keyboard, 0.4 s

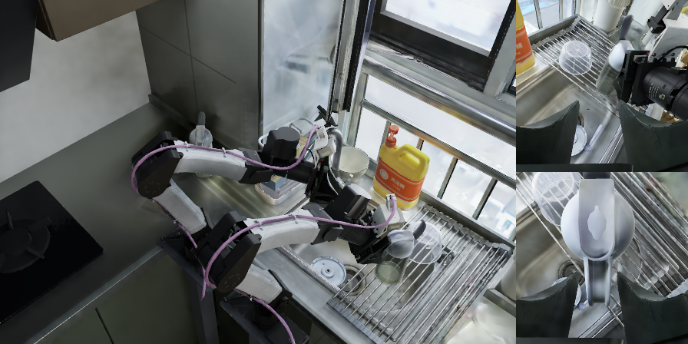R 302 997 698, 82 57 9, 10 0 -99, 49. L 208 904 805, 96 18 -22, -16 -26 -95, 50. Camera 1126, 0 71 70, 100 0 0

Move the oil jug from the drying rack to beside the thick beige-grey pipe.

R> d3 f6 w1
